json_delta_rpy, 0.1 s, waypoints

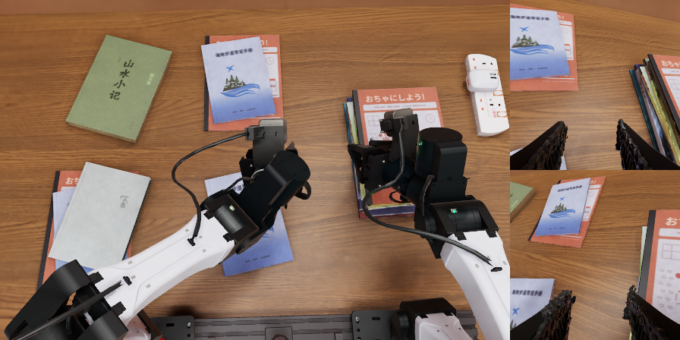R 315 -171 170, 69 38 -61, 28 -92 -26, 37. L 322 -21 160, 78 -26 -57, -13 -95 27, 37. Camera 32 35 897, 32 -1 -95, -3 -100 0

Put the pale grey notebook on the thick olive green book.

{"right": {"position": {"x": -16.3, "y": 51.3, "z": -18.0}, "rotation": {"roll": 1.9, "pitch": 7.6, "yaw": -6.8}, "grip": 0.41}, "left": {"position": {"x": -16.0, "y": 58.0, "z": -13.6}, "rotation": {"roll": 1.1, "pitch": 1.6, "yaw": -5.0}}}
